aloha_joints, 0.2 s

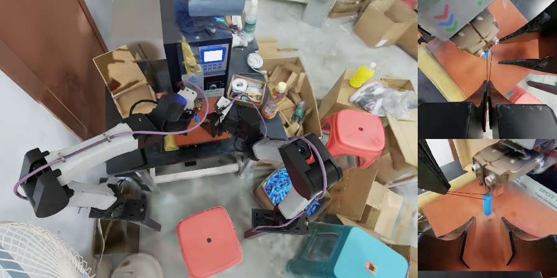R joints 31 98 38 53 -33 -4, 332 9 129, 42 90 -11, 90 -43 0, 38. L joints -44 77 59 -22 -14 -11, 293 66 173, 70 -35 -62, -44 -90 0, 1. Camera -121 -33 861, 45 2 -89, 8 -100 1
[-0.765, 1.337, 1.033, -0.386, -0.239, -0.193, 0.01, 0.550, 1.717, 0.669, 0.921, -0.579, -0.068, 0.44]

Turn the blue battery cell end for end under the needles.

[-0.765, 1.337, 1.033, -0.386, -0.239, -0.193, 0.00, 0.569, 1.754, 0.702, 0.922, -0.564, -0.062, 0.44]
